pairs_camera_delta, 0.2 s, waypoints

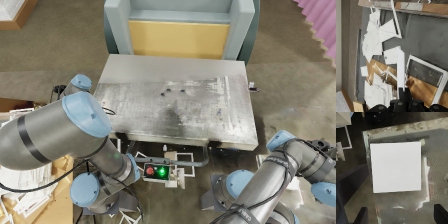R 526 263 759, 6 50 87, 99 10 -12, 88. L -580 42 933, -71 54 46, 63 19 75, 2. Camera 972, -2 -50 -87

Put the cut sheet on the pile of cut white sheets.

R: position x=+0 y=+0 z=+0 rotation rx=-0.1 ry=+0.0 rz=+0.0 grip=-1 | L: position x=-60 y=+68 z=-30 rotation rx=-0.2 ry=-7.4 rz=-12.5 grip=-2
